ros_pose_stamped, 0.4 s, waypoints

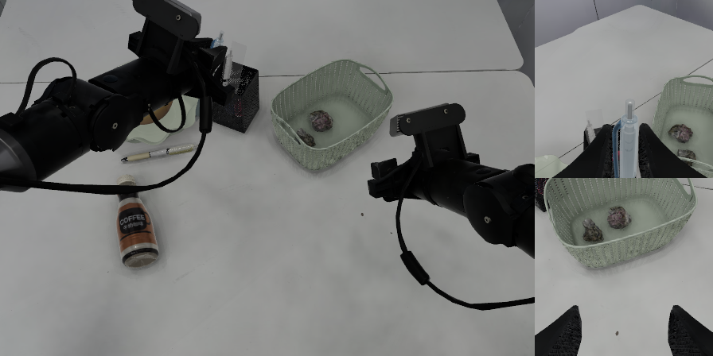R 352 -194 178, 66 20 -73, 29 -96 0, 53. L 458 63 287, 80 -45 -39, -53 -84 -13, 15. Camera 22 -14 695, 51 0 -86, 1 -100 0
right_pose: {position: {x: 0.3518, y: -0.1944, z: 0.1780}, orientation: {x: -0.918, y: -0.139, z: -0.366, w: 0.055}}
right_gripper: {position: 0.0535}
left_pose: {position: {x: 0.4583, y: 0.0626, z: 0.2874}, orientation: {x: 0.791, y: -0.265, z: 0.542, w: 0.101}}
left_gripper: {position: 0.0146}

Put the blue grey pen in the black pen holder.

right_pose: {position: {x: 0.3518, y: -0.1942, z: 0.1779}, orientation: {x: -0.919, y: -0.139, z: -0.366, w: 0.056}}
left_pose: {position: {x: 0.5621, y: 0.0662, z: 0.2648}, orientation: {x: 0.755, y: -0.173, z: 0.619, w: 0.129}}
left_gripper: {position: 0.0000}
